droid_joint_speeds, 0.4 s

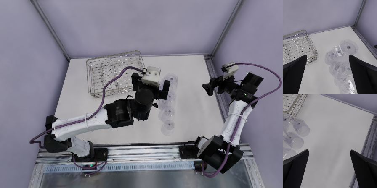R joints -37 63 62 -37 -56 -34, 298 -365 279, 85 41 -34, 43 -90 0, 90. L joints -78 86 91 -13 -59 -7, 222 -56 418, 94 -32 -7, -32 -95 1, 89. Camera -156 -6 947, 51 1 -86, -3 -100 -2

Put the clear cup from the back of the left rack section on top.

[0.00, 0.00, 0.00, 0.00, 0.00, 0.00, 0.00, -0.03, -0.11, -0.09, -0.02, -0.03, -0.01, 0.00]
